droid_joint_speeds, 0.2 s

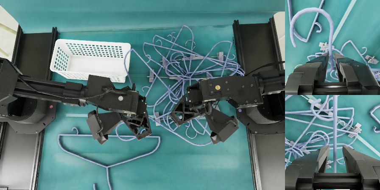R joints 6 -3 16 0 77 -124, -30 -135 187, -1 0 -100, -63 77 0, 17. L joints -7 16 -8 0 83 146, -56 36 189, 0 1 -100, 90 45 0, 4. Camera -144 5 799, 26 1 -97, 0 -100 -1

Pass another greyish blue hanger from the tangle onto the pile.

[0.00, -0.01, -0.02, 0.00, 0.03, 0.00, 0.70, 0.01, 0.01, 0.02, -0.01, 0.01, 0.01, 1.00]
